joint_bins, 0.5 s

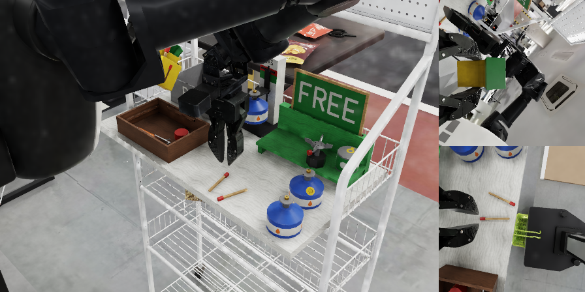R joints 68 -143 -46 -114 17 -17 50, 347 -137 99, 0 -1 -100, -11 99 -1, 20. L joints -34 58 -59 -109 87 17 -56, 305 -5 294, -14 -97 20, -73 24 64, 52. Camera -295 -693 720, 61 55 -57, 67 -75 0

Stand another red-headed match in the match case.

136 126 130 132 135 132 123 55 128 128 128 128 128 128 128 31
